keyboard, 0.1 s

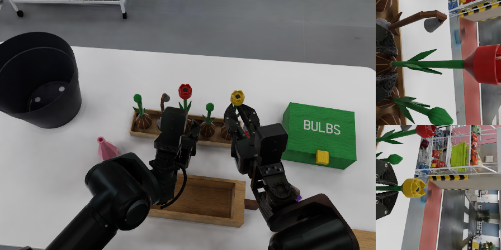R 109 671 366, -20 29 94, 98 1 21, 8. L -6 783 383, 18 58 80, 98 0 -22, 28. Camera 831, 0 90 43, 100 0 0

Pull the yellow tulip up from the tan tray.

R> r7 x4 L> x1
